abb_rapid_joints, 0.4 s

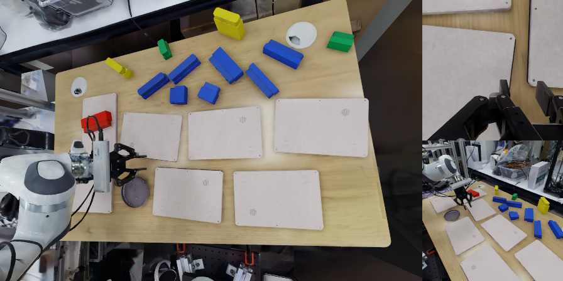R joints 20 15 17 -129 -37 127 -28, 431 228 81, 11 -43 -90, -99 -5 -9, 37. Camera 459 -199 700, 9 28 -95, 7 -96 -28
MoveAbsJ [20.1,14.8,17.4,-129.5,-36.5,127.2,-28.5], vmax, fine, tool0;
g_MoveTo 36.8;

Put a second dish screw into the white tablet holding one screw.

MoveAbsJ [17.0,5.8,23.1,-146.3,-13.2,149.3,-37.8], vmax, fine, tool0;
g_MoveTo 36.6;
